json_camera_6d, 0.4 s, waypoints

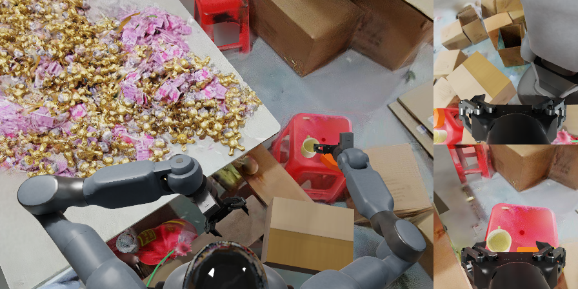R 470 -3 1530, -2 -21 98, 100 -4 2, 102. L 58 251 1095, 48 59 65, -78 63 1, 103. Camera 1595, -2 -38 -92
{"right": {"position": [0.470, -0.003, 1.530], "rotation": [-0.037, -0.977, -0.210, 0.999, -0.041, 0.016], "gripper": 0.102}, "left": {"position": [0.058, 0.251, 1.095], "rotation": [0.407, 0.513, -0.756, -0.780, 0.626, 0.006], "gripper": 0.103}}

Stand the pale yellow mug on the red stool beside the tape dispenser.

{"right": {"position": [0.471, -0.002, 1.531], "rotation": [-0.038, -0.977, -0.209, 0.999, -0.042, 0.016], "gripper": 0.103}, "left": {"position": [0.058, 0.251, 1.095], "rotation": [0.407, 0.513, -0.756, -0.780, 0.626, 0.005], "gripper": 0.103}}
